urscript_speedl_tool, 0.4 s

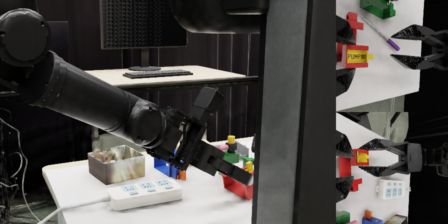R 218 301 945, -75 49 -44, -51 0 86, 31. L 170 347 890, 72 52 46, 53 1 -84, 38. Camera 400, 0 21 98, 100 0 0

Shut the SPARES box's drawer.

speedl(in_tool([-0.083, 0.158, -0.084, -0.10, -0.38, 0.14]), a=5) # right
rq_move(166) # right
speedl(in_tool([-0.005, 0.001, 0.001, -0.01, -0.43, -0.02]), a=5) # left
rq_move(255) # left
